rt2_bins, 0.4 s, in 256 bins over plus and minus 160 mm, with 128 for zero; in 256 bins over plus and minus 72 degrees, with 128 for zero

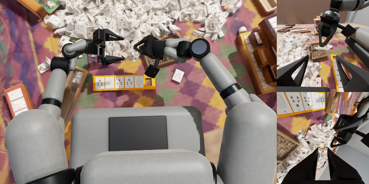R 425 -13 164, 29 73 -62, 0 65 76, 25. L 424 53 163, -1 -98 -18, -100 1 0, 80. Camera 86 21 939, 21 -4 -98, -3 -100 3

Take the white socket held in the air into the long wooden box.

0 128 128 128 128 128 128 255 129 103 123 128 128 128 27
